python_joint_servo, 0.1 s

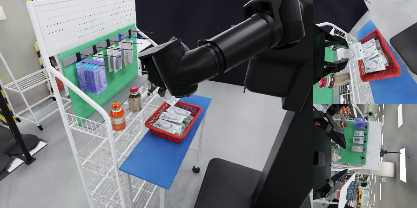R joints 57 -1 -7 -141 -3 -10 11, 340 -233 278, 99 15 7, 14 -99 9, 89. L joints -64 49 -91 -118 -66 -30 -43, 390 26 98, 33 -42 -85, 49 84 -22, 38. Camera 50 872 618, 36 -76 -54, -91 -42 0
right.servo_j([1.000, -0.020, -0.123, -2.468, -0.054, -0.180, 0.194])
right.gripper.move(0.089)
left.servo_j([-1.124, 0.859, -1.586, -2.065, -1.150, -0.523, -0.757])
left.gripper.move(0.038)

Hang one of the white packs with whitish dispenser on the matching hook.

left.servo_j([-1.123, 1.066, -1.546, -2.166, -1.256, -0.491, -0.566])
left.gripper.move(0.023)
